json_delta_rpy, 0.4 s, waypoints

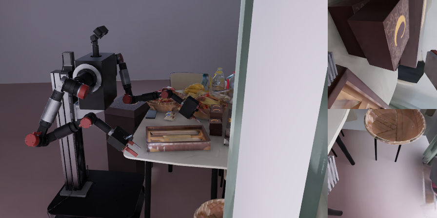R 315 -402 125, 79 0 -62, 2 -100 3, 70. L 668 162 110, 82 -32 -47, 44 -17 88, 70. Camera 607 -1776 870, -10 93 -34, 99 11 0

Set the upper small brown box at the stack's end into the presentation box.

{"left": {"position": {"x": 30.2, "y": -5.3, "z": -38.4}, "rotation": {"roll": -4.5, "pitch": -11.0, "yaw": 0.5}}}
